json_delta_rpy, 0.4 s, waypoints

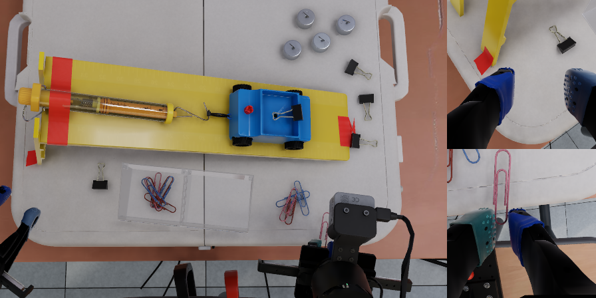R 174 -146 32, 34 -3 -94, -12 -99 -2, 9. L 222 217 94, 61 -41 -68, -56 -83 0, 37. Camera 204 -35 638, 16 3 -99, 1 -100 -2

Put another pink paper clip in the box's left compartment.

{"right": {"position": {"x": 2.7, "y": -1.8, "z": 5.5}, "rotation": {"roll": -0.9, "pitch": -0.5, "yaw": -0.3}, "grip": 0.06}, "left": {"position": {"x": -0.1, "y": -0.1, "z": 0.0}}}
